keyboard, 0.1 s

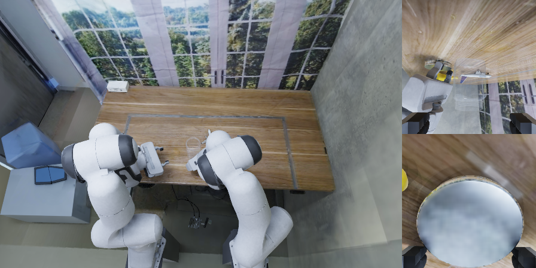R -21 1214 551, -18 93 31, -86 0 -50, 78. L -223 1120 542, 88 26 40, -42 0 91, 76. Camera 1235, -1 86 52, 100 2 0

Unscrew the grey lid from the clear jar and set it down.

R> a1 r6 w1 L> z2
